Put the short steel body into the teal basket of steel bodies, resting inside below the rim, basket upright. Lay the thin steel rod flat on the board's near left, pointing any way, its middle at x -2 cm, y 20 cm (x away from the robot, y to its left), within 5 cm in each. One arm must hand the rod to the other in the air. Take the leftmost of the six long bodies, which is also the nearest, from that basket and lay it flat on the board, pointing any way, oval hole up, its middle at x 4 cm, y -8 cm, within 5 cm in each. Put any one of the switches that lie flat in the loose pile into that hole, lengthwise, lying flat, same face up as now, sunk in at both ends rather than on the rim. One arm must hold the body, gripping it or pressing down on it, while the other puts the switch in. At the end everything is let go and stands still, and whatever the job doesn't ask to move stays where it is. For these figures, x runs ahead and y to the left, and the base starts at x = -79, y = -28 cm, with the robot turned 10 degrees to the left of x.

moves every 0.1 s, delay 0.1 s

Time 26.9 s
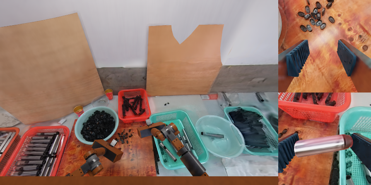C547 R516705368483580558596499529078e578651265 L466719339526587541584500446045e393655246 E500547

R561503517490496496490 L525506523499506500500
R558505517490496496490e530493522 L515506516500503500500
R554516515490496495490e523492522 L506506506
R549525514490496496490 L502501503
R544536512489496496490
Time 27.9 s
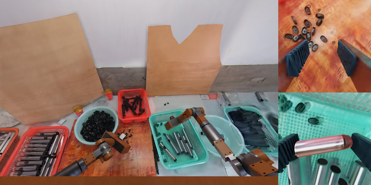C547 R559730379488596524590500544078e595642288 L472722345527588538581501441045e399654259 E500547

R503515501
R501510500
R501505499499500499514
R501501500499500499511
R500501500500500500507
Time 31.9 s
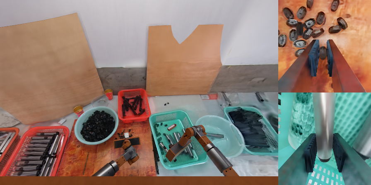C547 R552736324486598489578518560022e601651265 L476732352493588547599499515012e437650255 E500547

R500501500500500500489
R500501500500500500489
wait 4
R500487500 L499492498500502500490
R500474500 L498484496500504500490
R500464501 L495483489500512500490
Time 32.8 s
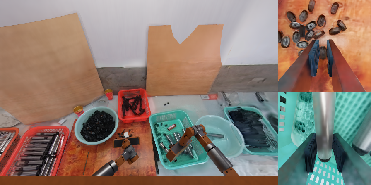C547 R552731323486598488578518560022e602651265 L476729352495588547599500513012e432652253 E500547

R500459501 L492484482500519500490
R495455502501497500490 L486489473500525500490
R491454502501493500490 L485491469500530500490
R478460501501487500490 L482494468500532501490
R466465501501482500490 L482493469501533500490
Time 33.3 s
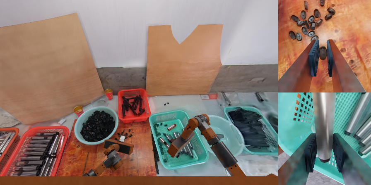C547 R549710323487598487574518565022e602650269 L471722340515588545595499470012e412655246 E500547

R452477500501477500490 L482493469501532500490
R445487500501474500490 L482493468500532501490
R441496498500474500490 L482492469500532501490
R439501498500474500490 L481492471501532501490
R444513498500474500490 L482493473501530501490e455481514
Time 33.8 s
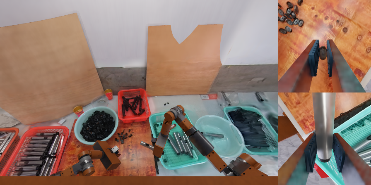C547 R523702322493598484538518591022e585645282 L464718323538588528560500420011e377650250 E500547

R450523499500474500490 L484493474500528501490e467483511
R458535498500474500490 L492496482500520500490
R461544497500474500490 L496499490500514500490
R469544497500478499490 L503502496500507500490e507505495
R473540498500482499490 L506504501e517512486
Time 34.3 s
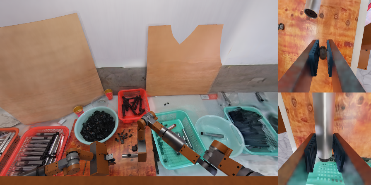C547 R499719321501599483491517598022e562637289 L460715313546588512525500403011e363643257 E500547

R481530498499488499490 L511504500
R487521498499493500490 L509504501
R492513499 L508504502
R497508498 L508504502e516509491
R499504499 L506503502e516509489
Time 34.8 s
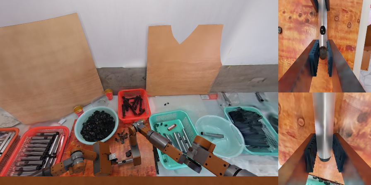C547 R491732320504598483476518595022e547631289 L463718313546588512524501403011e368646254 E500547

L506502500
L503501500
hold
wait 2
L501500502e508504493
L502499503e525512478
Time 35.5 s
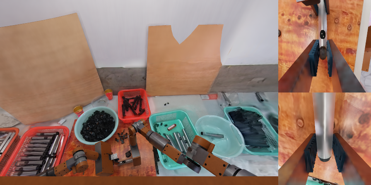C547 R491732320504598482476518595022e546630289 L465718314546588512524501403011e374649251 E500547

L502500500e537515465
L501501496e532511469
L500501496e514505485
hold
hold
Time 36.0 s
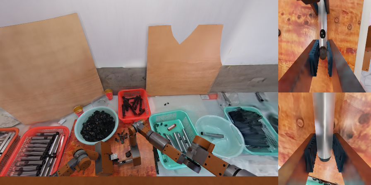C547 R491732320504598482476518595022e546630289 L465718314546588512524501403011e386653241 E500547

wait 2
L507505502
L514509503
R500501500 L516510504
R500502500 L516510505
L513509505
